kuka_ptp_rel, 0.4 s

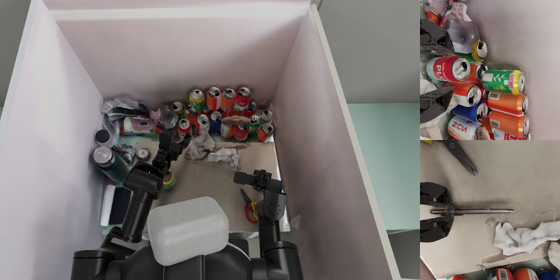R joints 10 -7 -2 -114 76 12 76, 404 -271 21, 40 5 -92, 90 -23 38, 14. L joints -10 6 -18 -109 11 50 5, 583 59 142, 84 -28 -46, -31 -95 0, 56. Camera 35 -42 1292, 40 -2 -92, -2 -100 1

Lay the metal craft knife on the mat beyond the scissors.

R: PTP_REL {A1 -0.09, A2 0.00, A3 0.09, A4 0.09, A5 -0.07, A6 0.08, A7 0.05}
R: GRIP(8.9)
L: GRIP(56.1)
